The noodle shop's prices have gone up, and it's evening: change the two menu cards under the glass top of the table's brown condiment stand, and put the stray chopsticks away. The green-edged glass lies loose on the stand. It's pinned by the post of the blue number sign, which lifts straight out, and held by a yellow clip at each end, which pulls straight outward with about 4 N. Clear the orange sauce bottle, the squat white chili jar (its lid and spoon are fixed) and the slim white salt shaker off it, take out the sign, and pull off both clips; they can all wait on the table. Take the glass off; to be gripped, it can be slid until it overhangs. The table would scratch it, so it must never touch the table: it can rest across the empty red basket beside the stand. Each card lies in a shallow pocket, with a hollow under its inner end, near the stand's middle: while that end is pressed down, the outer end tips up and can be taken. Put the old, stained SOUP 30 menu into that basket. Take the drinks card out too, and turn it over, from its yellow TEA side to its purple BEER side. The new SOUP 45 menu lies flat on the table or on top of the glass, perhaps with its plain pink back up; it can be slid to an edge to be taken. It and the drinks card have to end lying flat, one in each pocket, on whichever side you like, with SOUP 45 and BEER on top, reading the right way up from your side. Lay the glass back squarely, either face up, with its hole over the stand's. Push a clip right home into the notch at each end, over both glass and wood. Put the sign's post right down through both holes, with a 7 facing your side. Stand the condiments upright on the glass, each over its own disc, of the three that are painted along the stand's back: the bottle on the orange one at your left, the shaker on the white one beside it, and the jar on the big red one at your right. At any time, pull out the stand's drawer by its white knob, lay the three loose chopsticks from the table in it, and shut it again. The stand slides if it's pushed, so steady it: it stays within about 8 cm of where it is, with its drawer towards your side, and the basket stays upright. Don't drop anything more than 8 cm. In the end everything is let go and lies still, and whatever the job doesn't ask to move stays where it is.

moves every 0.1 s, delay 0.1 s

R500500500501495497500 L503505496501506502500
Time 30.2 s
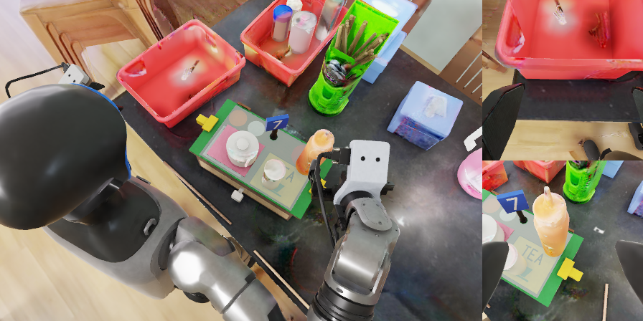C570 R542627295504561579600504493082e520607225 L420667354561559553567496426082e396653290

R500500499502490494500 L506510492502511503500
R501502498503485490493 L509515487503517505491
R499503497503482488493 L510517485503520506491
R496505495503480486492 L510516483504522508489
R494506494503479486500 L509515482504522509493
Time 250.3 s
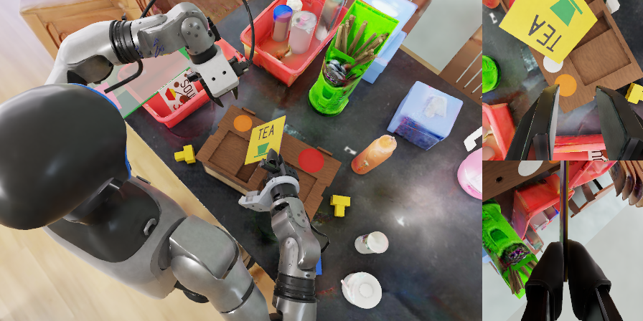C570 R515651312488543589421441518003e516635226 L493637331534589470412519456027e434605335

R489492512496488485498 L496498499503504499500
R489493511496488485498 L500495503e497489498
R489494510495488485498 L501494503e497487498
R489495508495488485498 L502494502
R489496508495488485498 L502495502499498498500
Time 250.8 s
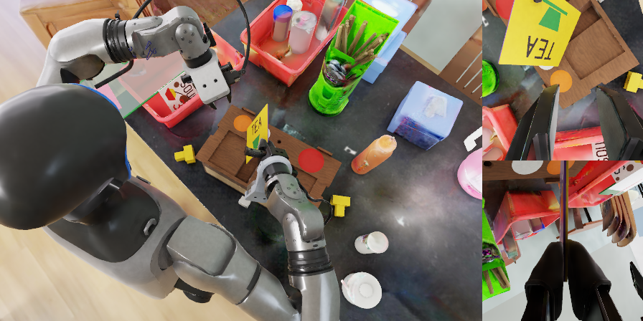C570 R510649317485556581406466506003e526627235 L490638330531591472409520464027e432603335

R489496507495488486498 L502493504500498497500
R489496506495488486498 L502492503500498497500
R488498505494488486498 L502492503500498497500
R487499505494488486498 L502492503500498497500
R486501503493488486498 L502492504500498497500e498490498
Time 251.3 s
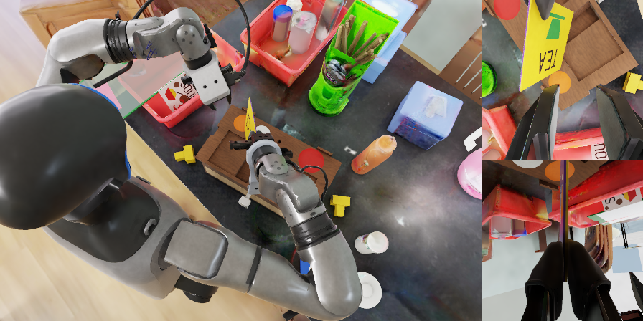C570 R505647320486566574401492488003e532617246 L490638330531591471409519463027e432603335

R486504501491488486498 L502492504500498497500e498489498
R491504500493493491498 L502495502
R494503500494494493498 L501497502
R495500501496495493498 L501496502
R492494505498493493498 L502495502
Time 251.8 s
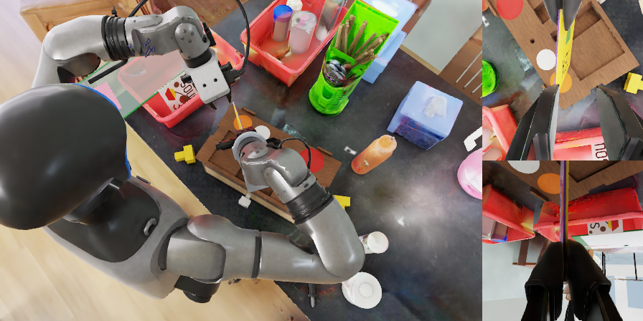C570 R500648320488575565404509472003e533616258 L490638330532591472409520463027e432601335

R494496503498496495498 L502495502
R494496503497496496498 L502495502
R493495503498496495498 L502495502
R492494504498495494498 L502495502e500492498
R494496503499497497498 L502495502e499491498
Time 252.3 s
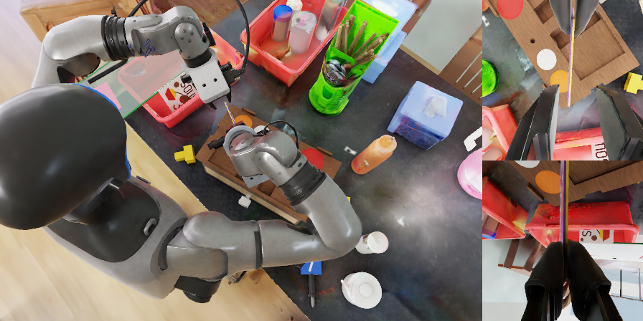C570 R497648321492579561409520463003e533615266 L490638330532591472409520463027e431601335

R497496503 L501495502
R498496503 L501497502
R498494504 L502495503
R498494504 L502495503
R497494504501500503498 L502495502
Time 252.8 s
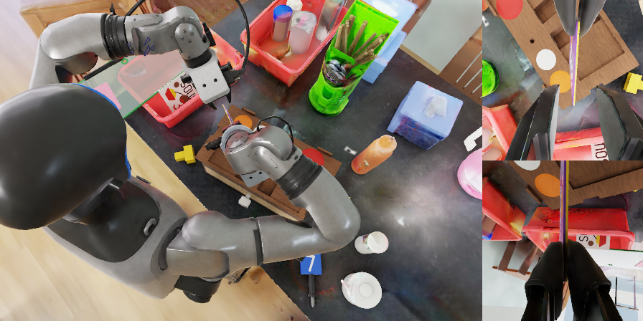C570 R497648321494581559411522460003e533614269 L490638330532591472409520463027e431599334

R497494504501500503498 L502495502
R497494504501500503498 L502495502
R497493505502500503498 L502495502
R497493505502500503498 L502495502
R497492505502500503498 L502495502
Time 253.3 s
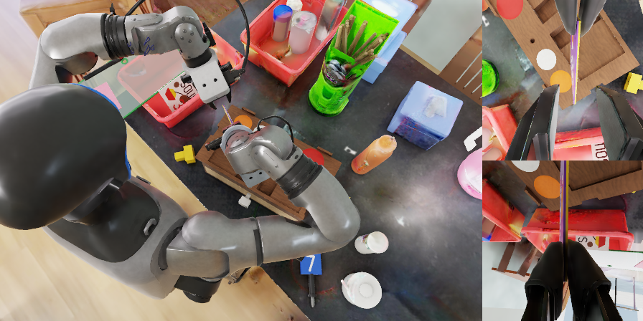C570 R497649321494581558411521460003e533614269 L490638330532590472409520463027e431599334

R498492505503500502498 L501495502
R498492505503500502498 L501497501
R497492505503500502498 L501498500
R498492505503500502498 L501498500
R498492505503501503498
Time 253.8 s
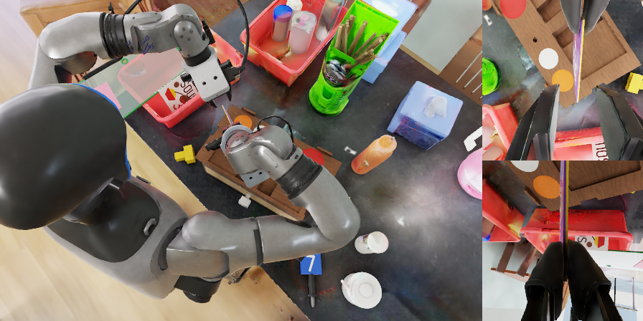C570 R496649321493581558411521460003e533614269 L490637331533590472410521462027e431599334

R498493505502501503498
R498492505502501503498
R498492505503501503498
R497493505503500502498
R498493505503500502498
R498492506503500502498
R498492506503501503498
R498492506503501502498
R498492506503501502498
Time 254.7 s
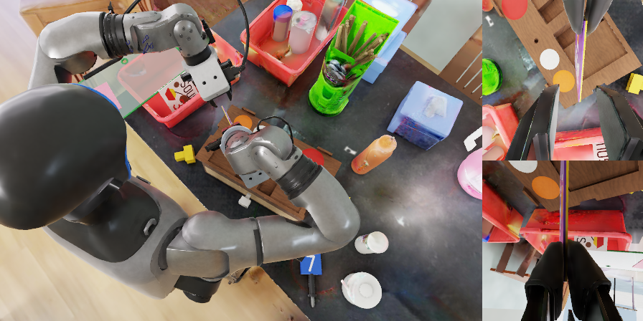C570 R496649320493582558411521459003e533614269 L491637331533590472410522462027e431598334

R498492506502500502498
R497492505502500503498
R498492505502500503498
R497493504502500503498
R498493505503501503498
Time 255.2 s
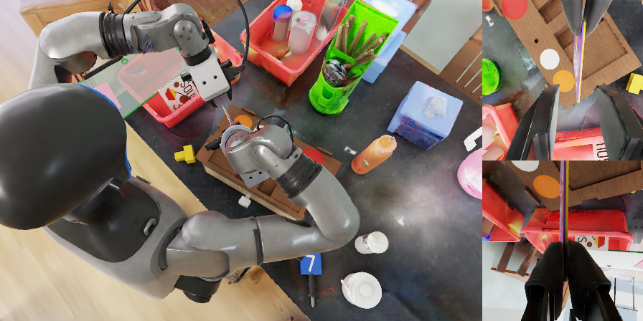C570 R496649321493581558411522459003e533614269 L491637331534590472410522462027e431598334

R498492505503501503498
R498492505503501502498
R499491506503501502498
R498492506503501502498
R498493505502500503498
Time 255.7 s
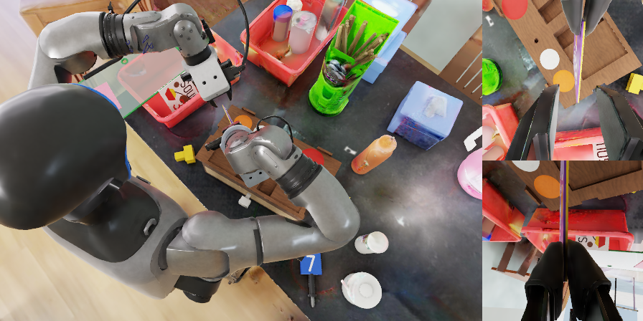C570 R497649321494581558411522460003e533614269 L491637331534590472410522462027e431598334

R498492505502500503498
R498492505502500503498
R498492505503501502498
R498492506503501502498
R498492506503501503498
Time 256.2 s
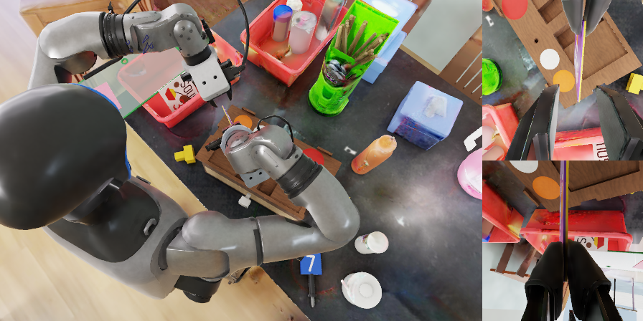C570 R497649320494582557411522460003e533614269 L491637331534590472410522462027e431598334

R497492505503500503498
R497492505503500503498
R498491506503501502498
R498492505503501502498
R499493505502501503498
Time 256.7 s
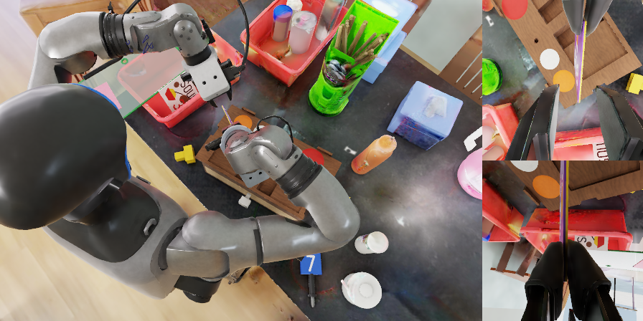C570 R496649321494581558411522460003e533614269 L491637331534590472410522462027e431598334

R497493504502500503498
R498492505502500503498
R499492506503501502498
R499492506503501502498
R499492506503501502498
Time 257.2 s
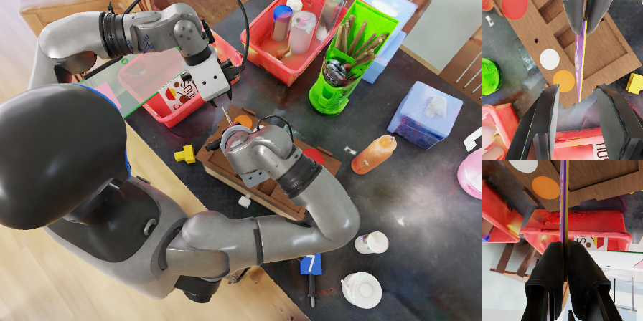C570 R496649320493582557411521459003e533614269 L491637331534590472410522462027e431598334

R498492505503500503498
R498492505503500503498
R498492506503501503498 L502511496498500500500
R499491506503501502498 L505522491495500500500
R499492506503501502498 L507529488495500501500
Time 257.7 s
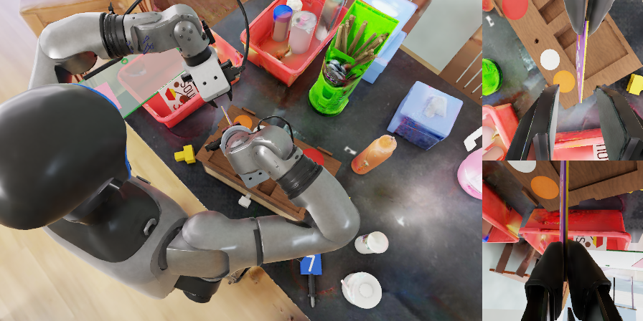C570 R496649320493582557411521459003e533615269 L491638330534589471410522461027e432599334

R498492506503501502498 L508530488497500501500
R498492506503501502498 L508528490
R498492505503501502498 L508527491
R497492505502500503498 L505518495
R497493505502500503498 L502510499
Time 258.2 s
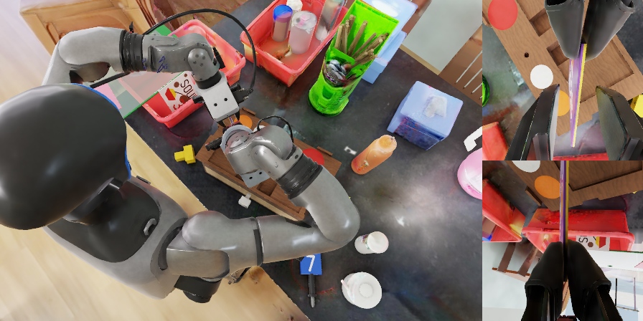C570 R497649321494581558411522460003e533614269 L495649325534588467410519460027e435605335

R497493505502500503498 L500505500
R498492505503500503498 L500504500500501501473
R498492505503500502498 L499504500500501501473
R498492505503500502498 L499504500500501501487
R497492505503500502498 L499503500
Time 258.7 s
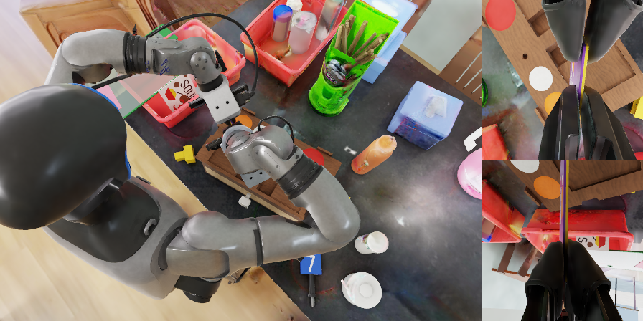C570 R497649320494581558411521460003e533614269 L495650325534588467410519460003e435605335

R497492505503500502498 L499503500
R497492505503500502498 L499503500
R497492506503500502524 L499503500
R497492506503500502524 L499503500
R497493505502500503516 L500503500
R498493505502500503500
R498493505502500503500
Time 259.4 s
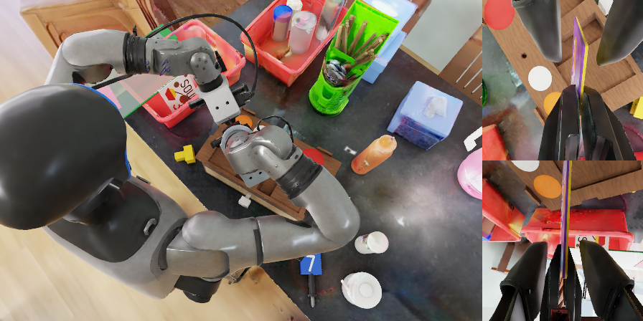C570 R496649321493581558411521460025e533614269 L495650325533588467410519460003e435606335

R498493505503501502500
R499492505503501502500
R499487501503501502500
R499483497502500503500
R498480495502500503500
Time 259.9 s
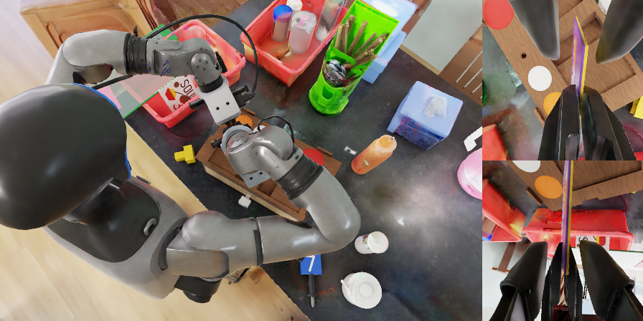C570 R497648320494581558411522460025e533614268 L495651325533588467410519460003e436606335

R496485498502500503500
R496487499502500503500
R497487499502500503500
R498485499502500503500
R497485499502500503500
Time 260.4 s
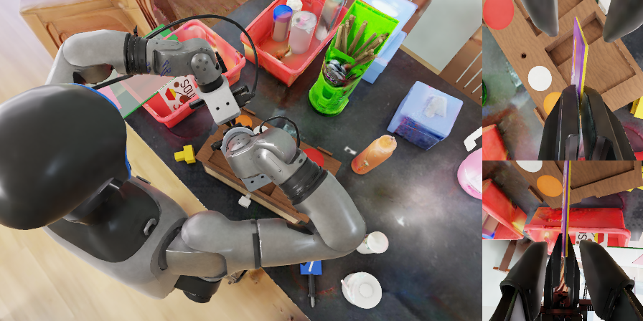C570 R497644317494581558411522460025e533610266 L495651325533588467410519461003e436606335

R497486499502500503500
R497487499502500503500
R497489500503500503500
R497491502503499503500
R497492503502500503500
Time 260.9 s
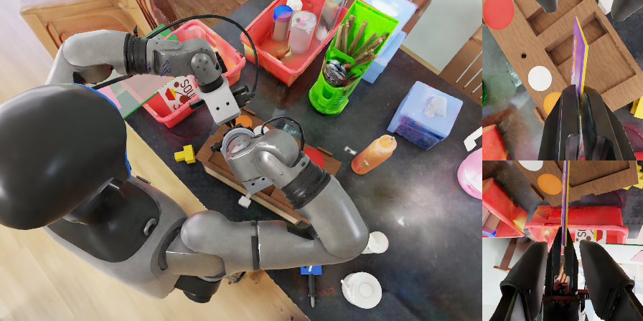C570 R497641315494581558411522460025e533608264 L495651325533588467410519461003e436606335

R498492505502500502500
R498493505502501502500
R497494504502500503500
R497494504502500503500
R497493504502500503500
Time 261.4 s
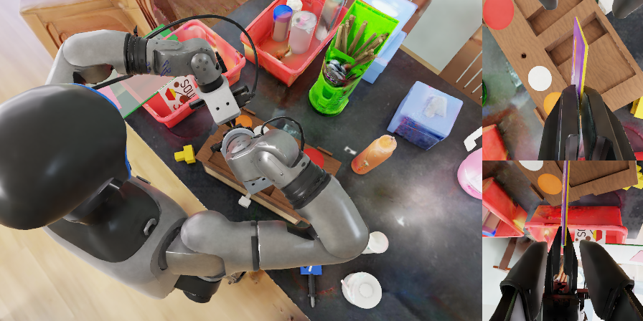C570 R497641315494581558411522460025e533608264 L495651325533588467410519461003e436606335

R497493504502500503500
R497493504503500503500
R498493505503500503500
R498493505503501502500
R499492506503501502500
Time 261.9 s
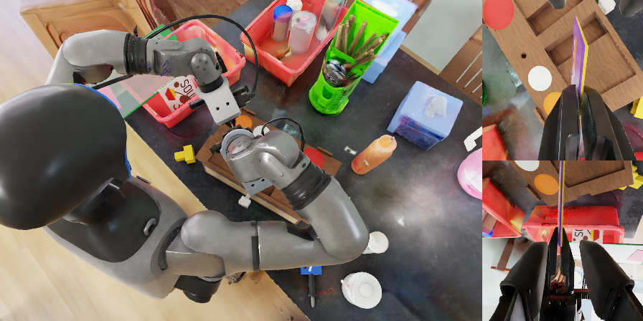C570 R497641315493581558411521459025e533608263 L495651325533588467410519461003e436606335

R498493505502501502500
R497493504502500503500
R497493504502500503500
R497493504502500503500
R498493504502501503500
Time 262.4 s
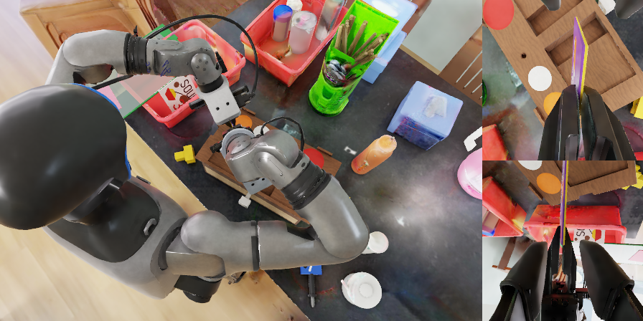C570 R497641315494581558411522460025e533608263 L495651325533588467410519461003e435606335

R498493504502501503500
R502484504503502504500 L499493500501502495498
R506475503503502505500 L498487499502505490498
R510463502504503506500 L498482498503509485498
R510456501505503507500 L499481496504511482498
R505467501504502506500 L500487497503508487498
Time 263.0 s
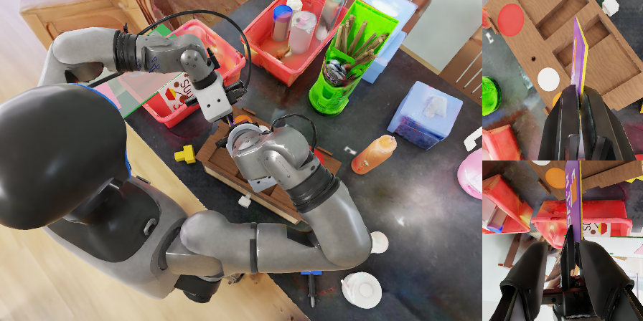C570 R501634315494580560410521463025e533605261 L494647325541585467411530466003e431606336

R498467499503502507500 L500491496502508488498
R494462497504503507500 L500492497502508487498
R495460495503504508500 L499492498503507487498
R481474496500501505500 L499494497504508485498
R467484498499498502500 L499497496503509484498
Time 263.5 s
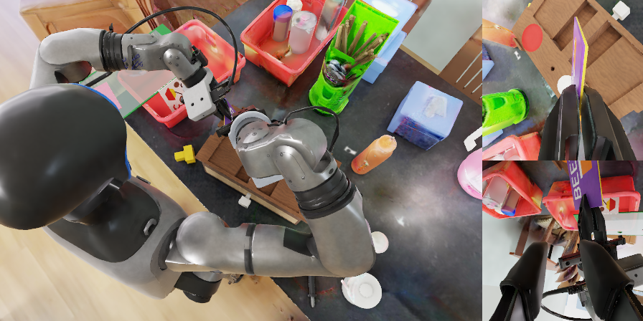C570 R501619314495576565408521468025e531598259 L493644325553577465415548476003e425608336

R467491499499497501500 L499498497503508487498
R485505507496495498500 L499500497503509485498
R501512518495492493500 L499504498504510483498
R515510525497491491500 L498511498504511480498
R525503527499492491500 L498513498505511479498e492526498
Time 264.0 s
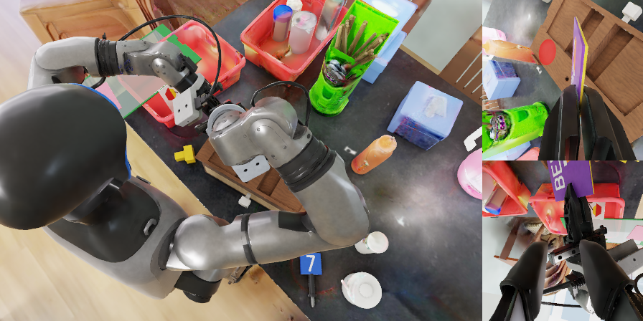C570 R494621316495581559413525457025e529595267 L493647324565565459426567488003e420613336

R520496518502496495500 L497519498505511479498
R509492510503499499500 L497522498506511479498
R501492504503500501500 L498523498505511481498
R498493503502500502500 L498522499504509485498
R497493503502500503500 L498519500503507488498
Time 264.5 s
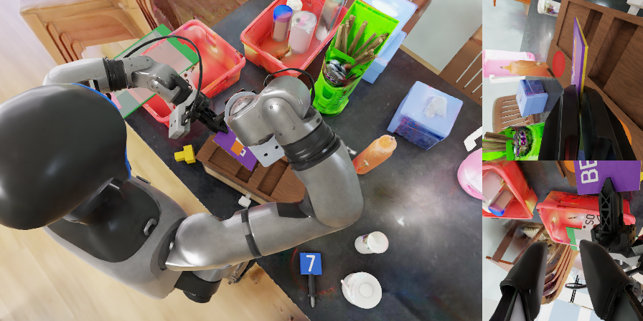C570 R501623321498582557418532452025e529598273 L492657323575546452448585502003e419625334

R497493502502500503500 L498513500503505491498
R497493502502500503500 L498511500502504493498
R497493503502500503500 L498508499501503495498
R497493503502500503500 L499508499501502496498
R497493502502500502500 L499507499500502496498
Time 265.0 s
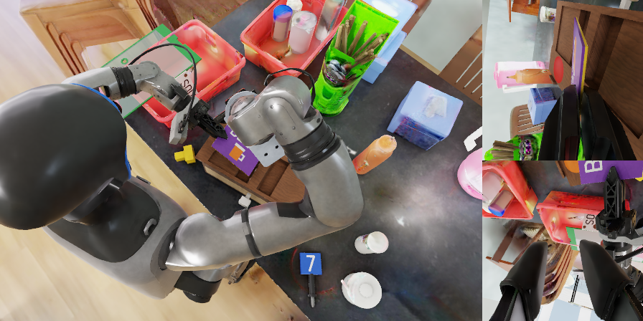C570 R501623321498582557418531452025e529598273 L491664323576539449458591508003e422631333

R497493502502500502500 L500506499500502496498
R497493502502499502500 L499506499500502496498
R497493502502500503500 L499507499500502496498
R497493502503500502500 L499504498500502497498
R497492502503500502500
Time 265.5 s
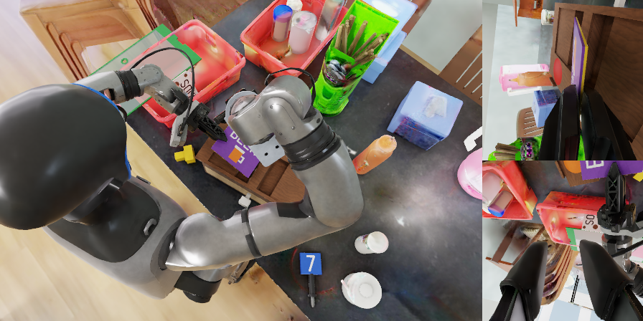C570 R501624321498582557418531452025e529598273 L491667323577536447464593510003e423633332

R496492503503500503500 L500499498
R496492503502500503500 L500499498
R496492503502500503500e499494497 L500498499
R497492503502500503500e499495497 L500498498
R498493504503501502500 L501498498
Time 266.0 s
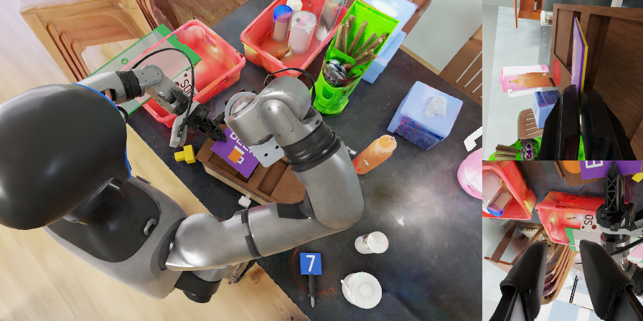C570 R501623321498582557418531452025e529597272 L490668323577536447464593511003e424633332

R496493503503500503500 L501498498
R496493503503500503500 L501498498
R496492503503500503500 L501498498
R496492503502500503500 L501498498
R496492503502500503500 L501498498
